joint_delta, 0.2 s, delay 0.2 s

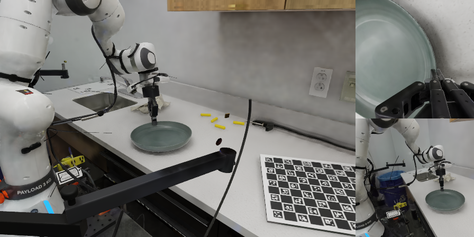R joints 12 24 4 -113 -18 121 57, 540 98 37, -16 -29 -94, 47 82 -34, 3. Camera -133 -690 484, 67 64 -38, 69 -72 0

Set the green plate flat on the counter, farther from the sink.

R501494502506504488501544
